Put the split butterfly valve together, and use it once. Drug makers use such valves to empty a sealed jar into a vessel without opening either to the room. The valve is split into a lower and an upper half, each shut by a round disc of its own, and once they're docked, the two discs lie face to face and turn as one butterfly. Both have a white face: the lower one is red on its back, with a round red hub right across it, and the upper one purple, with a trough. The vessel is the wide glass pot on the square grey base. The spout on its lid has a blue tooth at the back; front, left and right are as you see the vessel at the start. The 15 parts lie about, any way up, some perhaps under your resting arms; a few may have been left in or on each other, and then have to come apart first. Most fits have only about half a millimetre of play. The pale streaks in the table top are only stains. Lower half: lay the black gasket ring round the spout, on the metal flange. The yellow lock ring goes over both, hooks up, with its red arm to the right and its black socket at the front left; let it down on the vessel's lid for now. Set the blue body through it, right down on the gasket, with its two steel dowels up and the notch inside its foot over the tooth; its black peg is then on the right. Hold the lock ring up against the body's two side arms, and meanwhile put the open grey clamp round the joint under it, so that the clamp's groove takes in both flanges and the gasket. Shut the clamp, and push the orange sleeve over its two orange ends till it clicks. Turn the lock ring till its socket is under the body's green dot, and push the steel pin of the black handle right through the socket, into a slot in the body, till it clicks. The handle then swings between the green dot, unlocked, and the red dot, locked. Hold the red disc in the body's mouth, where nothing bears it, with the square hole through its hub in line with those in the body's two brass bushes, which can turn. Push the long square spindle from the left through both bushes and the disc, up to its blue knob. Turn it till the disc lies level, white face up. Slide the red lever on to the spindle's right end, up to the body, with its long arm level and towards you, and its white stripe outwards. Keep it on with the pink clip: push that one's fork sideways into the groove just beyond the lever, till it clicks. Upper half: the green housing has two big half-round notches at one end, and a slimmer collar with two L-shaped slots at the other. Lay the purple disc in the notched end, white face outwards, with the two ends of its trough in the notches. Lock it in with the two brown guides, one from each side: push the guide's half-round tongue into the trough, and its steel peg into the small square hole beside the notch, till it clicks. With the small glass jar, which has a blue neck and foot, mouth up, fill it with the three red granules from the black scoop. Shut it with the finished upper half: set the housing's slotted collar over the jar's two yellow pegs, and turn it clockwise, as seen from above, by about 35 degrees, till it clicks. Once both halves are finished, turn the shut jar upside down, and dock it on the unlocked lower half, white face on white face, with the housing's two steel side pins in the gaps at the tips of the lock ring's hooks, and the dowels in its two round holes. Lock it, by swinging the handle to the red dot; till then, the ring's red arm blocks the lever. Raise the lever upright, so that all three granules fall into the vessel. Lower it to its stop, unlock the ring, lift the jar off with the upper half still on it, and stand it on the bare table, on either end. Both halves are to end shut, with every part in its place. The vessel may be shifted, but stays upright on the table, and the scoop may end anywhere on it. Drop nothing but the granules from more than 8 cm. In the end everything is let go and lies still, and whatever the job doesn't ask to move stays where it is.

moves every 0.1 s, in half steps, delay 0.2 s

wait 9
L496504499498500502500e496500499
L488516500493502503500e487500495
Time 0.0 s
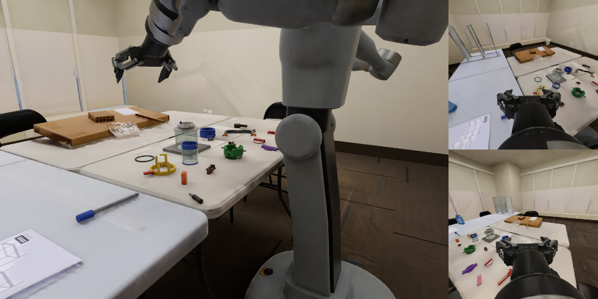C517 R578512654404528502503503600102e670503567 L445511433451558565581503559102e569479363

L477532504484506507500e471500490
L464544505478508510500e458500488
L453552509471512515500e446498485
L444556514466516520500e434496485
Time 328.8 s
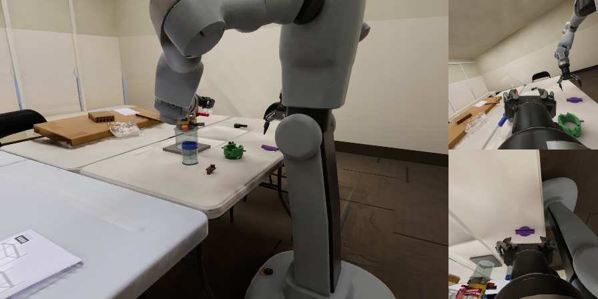C517 R554581562465587466569500427100e653463607 L481529532523503597591534477077e485481381

L511500496509500498500e511520496
L509500498509498498500
L507498497506498499500
Re493492505 L509498496506498499500
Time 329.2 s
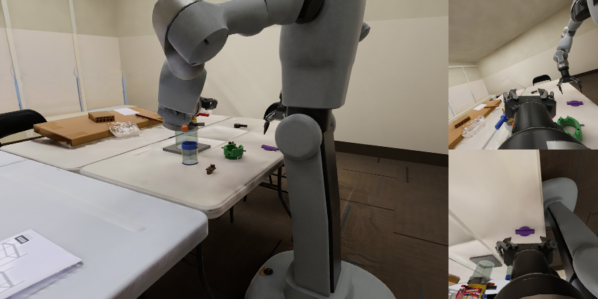C517 R554581562465587466569500427100e653463607 L483529532523497597592534479077e486484381

Re493492505 L509498498507498497500
L506502499
L504504499
L502504498
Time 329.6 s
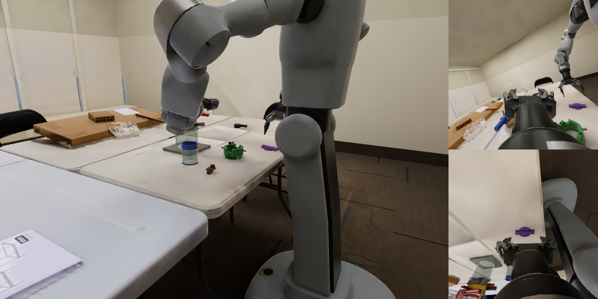C517 R554581562465587466569499427100e652462608 L484528532522492597592535482077e486485381

L502502498
L502502498
L502502498
L502502498
L502502498
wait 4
R493518493
R488534488
R496538487
R501526494
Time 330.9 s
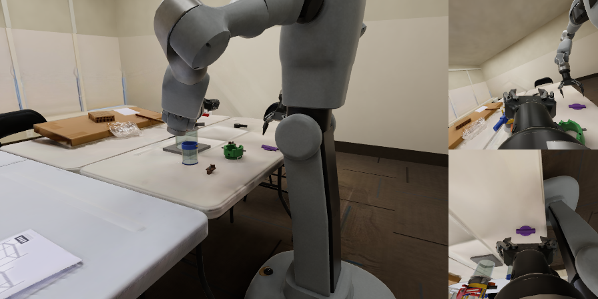C517 R552582561464587466568500427100e648462610 L484529531522492597592534482077e486485381

R501520496
R497520495
R499520494
R499518496
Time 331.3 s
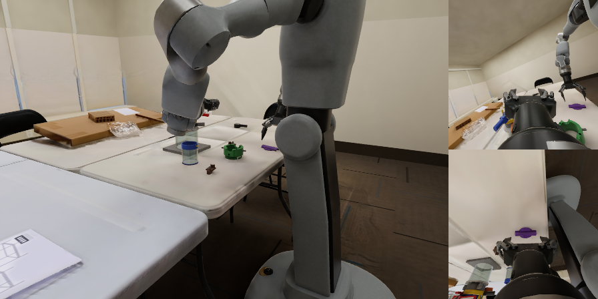C517 R551587559464587466569500427100e638461616 L484529531522492597592534482077e486485381

R500514498
R500512498
R498514498
R496512497
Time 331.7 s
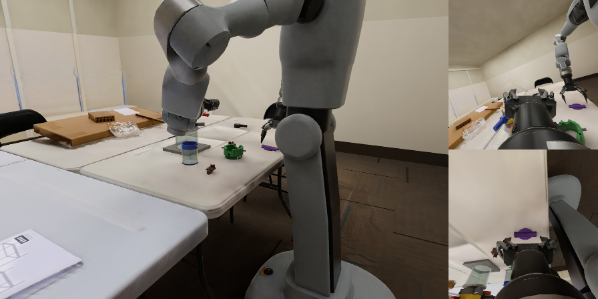C517 R550590558465587466569500427100e632461619 L484529531522492597592534482077e486485381

R498508500502498498460
R500504502502500500460
R502502502500500500460
R504502501500500500460
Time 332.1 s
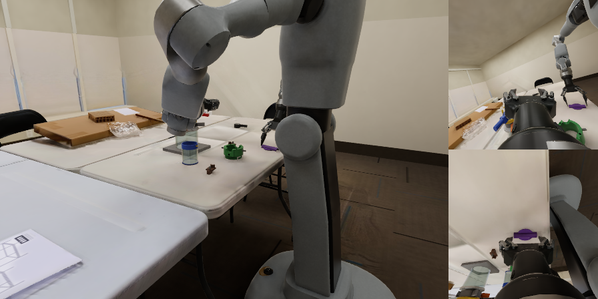C517 R549592557465587466569500428085e628462620 L484529531522492597592534482077e486485381

R504502503500500498460
R502502502500500498460
hold
R504502503
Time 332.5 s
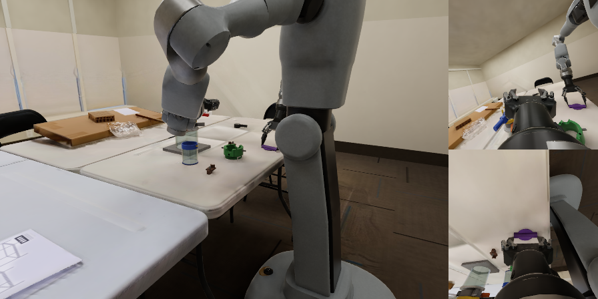C517 R549592557465587466569500428081e628462620 L484529531522492597592534482077e486485381

R503502505
R503502505
R501502504
R501502504
R501502504
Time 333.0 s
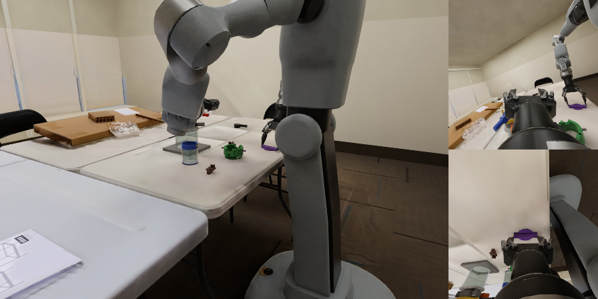C517 R549592557465587466569499428081e629462620 L484529531522492597592534482077e486485381

R501502504
R501502504
R501502504
R502502502
R502502502
R502472502
R502444502
R482422488489506502490
R469418482480508500490
R452428483474512497490
R445438481470514496490
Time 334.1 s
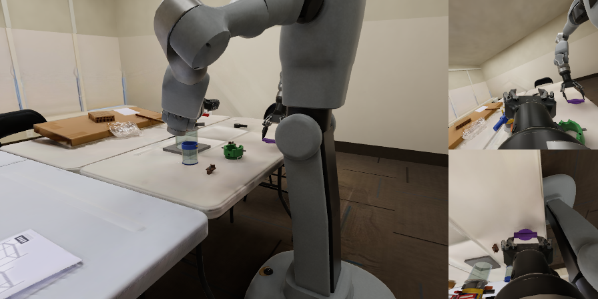C517 R549581556467587462568494427081e638461616 L484529531522492597592534482077e486485381

R442446483471514494490
R440450486471516494490
R440454486470514496490
R440458486470516496490
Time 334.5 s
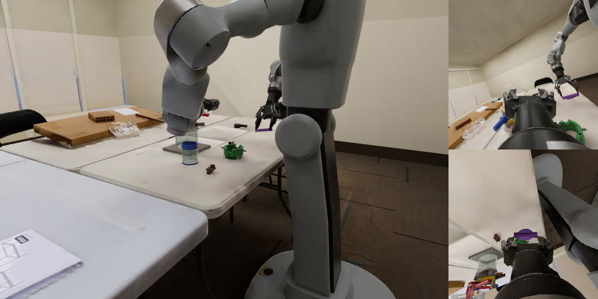C517 R539569551466578448558474423081e636459617 L484529531522492597592534482077e486485381

R440460486471516494490
R442462483471516494490
R442466485471516494490
R444468483469514494490
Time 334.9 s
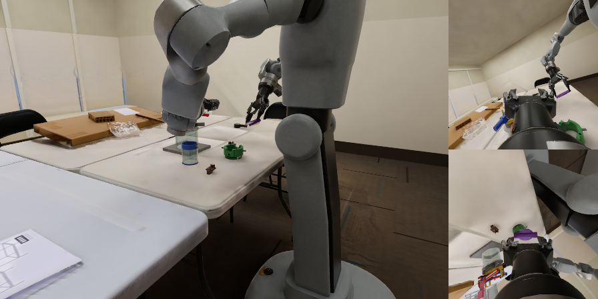C517 R527560548461566436547454425081e627458621 L484529531522492597592534482077e486485381

R444470485468512496490
R446472485468512496490
R450474486466512495490
R452474485466510497490
